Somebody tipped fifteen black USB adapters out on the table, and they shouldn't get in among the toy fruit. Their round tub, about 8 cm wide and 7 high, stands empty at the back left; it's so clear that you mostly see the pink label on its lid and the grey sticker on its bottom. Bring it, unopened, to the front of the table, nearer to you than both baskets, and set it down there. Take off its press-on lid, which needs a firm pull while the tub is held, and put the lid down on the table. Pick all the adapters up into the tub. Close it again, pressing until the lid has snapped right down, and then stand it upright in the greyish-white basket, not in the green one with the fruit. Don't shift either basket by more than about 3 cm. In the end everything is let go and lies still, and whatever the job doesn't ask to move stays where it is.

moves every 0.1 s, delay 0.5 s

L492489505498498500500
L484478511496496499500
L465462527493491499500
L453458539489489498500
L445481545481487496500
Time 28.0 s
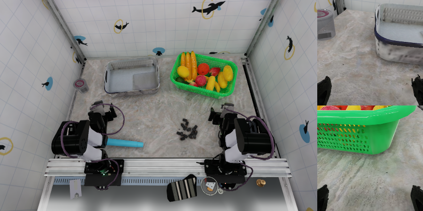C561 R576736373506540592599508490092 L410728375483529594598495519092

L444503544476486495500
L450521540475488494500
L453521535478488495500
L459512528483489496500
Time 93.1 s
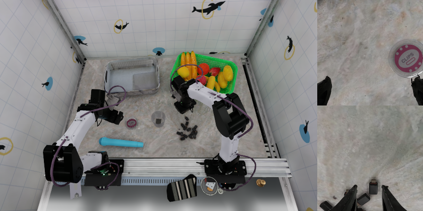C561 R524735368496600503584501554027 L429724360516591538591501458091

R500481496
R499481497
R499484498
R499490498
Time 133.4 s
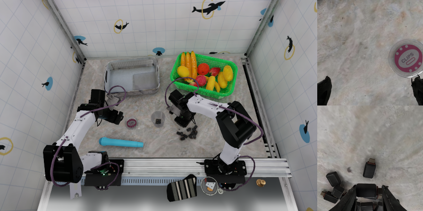C561 R523737352498600502566500575028 L429724360516591538591501458091

R451517499495509495490
R474526494496509496490
R493534491496509496490
R503533490497506497490
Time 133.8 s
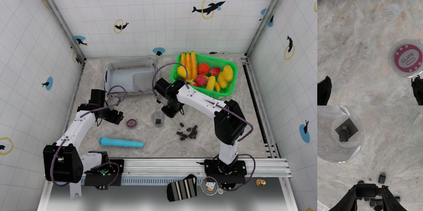C561 R504721357495600505569500573028 L429724360516591538591501458091

R502532493498503498490
R499522496
R498514496
R499509496
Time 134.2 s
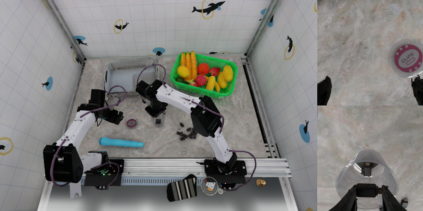C561 R488729359498600502574500567028 L429724360516591538591501458091

R501508494
R502508493
R502508493
R501505494
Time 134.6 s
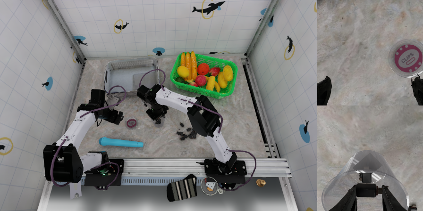C561 R489736358500600500577500564028 L429724360516591538591501458091

R499503496
R499502497
R500502498
hold
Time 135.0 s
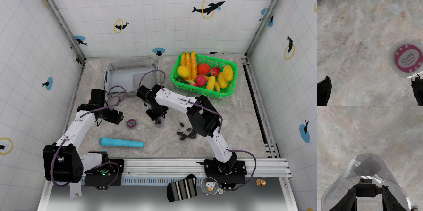C561 R488737358500600500577500564028 L429724360516591538591501458091

hold
hold
R501501499500500500514
R500500499500500500509
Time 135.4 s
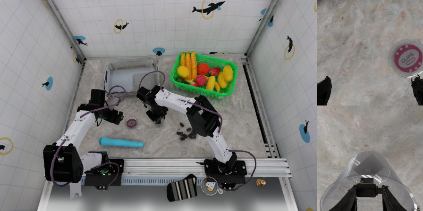C561 R488737357501600500577500564028 L429724360516591538591501458091

R500500499500500500507
R499498500
R499498501
R499498501
R499498501
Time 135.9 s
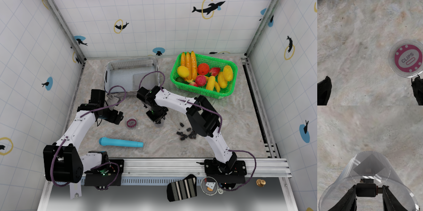C561 R489738357501600499577500564038 L429724360516591538591501458091

R499479500
R499459501
R514446498500503501500
R531443493499505499500
R562463486497507497500
R580478484498509498500
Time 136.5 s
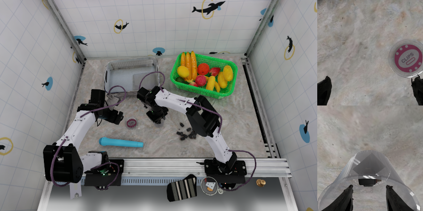C561 R489738357501600499577500564037 L429724360516591538591501458091

R589499486498510499491
R578512492501508502491
R548525500504506504495
R526534505505504505500
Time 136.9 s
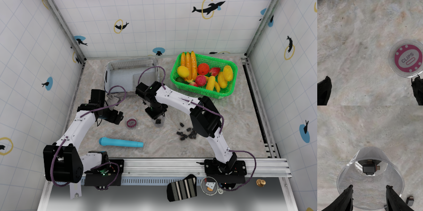C561 R489728357499600501577500563037 L429724360516591538591501458091

R506528511507502506500
R498521512507500506500
R496508513506499506500
R497502511505499504500
